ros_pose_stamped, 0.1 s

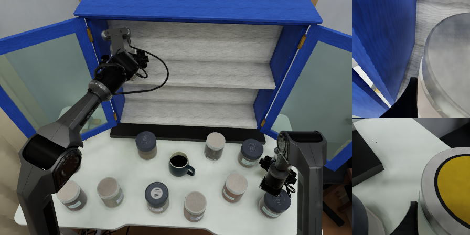R 384 -409 69, 64 -49 -59, -60 -80 1, 77. L 534 193 465, 80 20 -56, 25 -97 1, 79. Camera -90 4 965, 62 2 -79, 4 -100 0
right_pose: {position: {x: 0.3842, y: -0.4089, z: 0.0689}, orientation: {x: 0.847, y: -0.281, z: 0.427, w: 0.145}}
right_gripper: {position: 0.0769}
left_pose: {position: {x: 0.5341, y: 0.1931, z: 0.4654}, orientation: {x: -0.876, y: -0.114, z: -0.466, w: 0.055}}
left_gripper: {position: 0.0792}

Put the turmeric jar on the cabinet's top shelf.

right_pose: {position: {x: 0.3717, y: -0.3900, z: 0.0983}, orientation: {x: 0.840, y: -0.283, z: 0.438, w: 0.152}}
right_gripper: {position: 0.0505}
left_pose: {position: {x: 0.5585, y: 0.1908, z: 0.4595}, orientation: {x: -0.878, y: -0.110, z: -0.463, w: 0.055}}
left_gripper: {position: 0.0681}
